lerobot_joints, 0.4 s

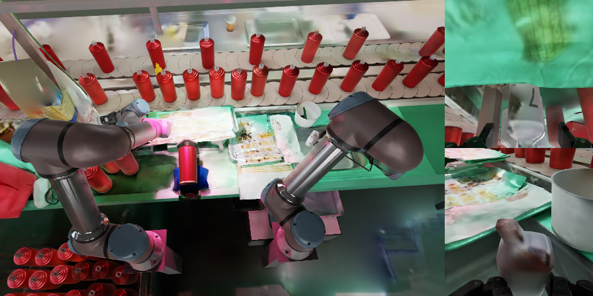R joints 29 -62 116 -114 -45 52, 486 -520 6, 43 66 -62, 83 -56 -1, 44. L joints 79 -67 114 -125 -36 -104, 557 558 96, 4 83 -56, -100 5 0, 78. Camera -171 -8 1072, 52 -2 -86, -6 -100 -1
{"right_j1.pos": 29.3, "right_j2.pos": -61.7, "right_j3.pos": 116.0, "right_j4.pos": -113.9, "right_j5.pos": -45.1, "right_j6.pos": 51.7, "right_grip.pos": 50, "left_j1.pos": 79.0, "left_j2.pos": -67.0, "left_j3.pos": 114.0, "left_j4.pos": -124.7, "left_j5.pos": -35.6, "left_j6.pos": -104.4, "left_grip.pos": 89}

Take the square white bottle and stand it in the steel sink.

{"right_j1.pos": 29.4, "right_j2.pos": -57.7, "right_j3.pos": 116.3, "right_j4.pos": -117.9, "right_j5.pos": -45.2, "right_j6.pos": 51.9, "right_grip.pos": 5, "left_j1.pos": 81.4, "left_j2.pos": -64.7, "left_j3.pos": 114.6, "left_j4.pos": -130.9, "left_j5.pos": -35.1, "left_j6.pos": -100.3, "left_grip.pos": 89}
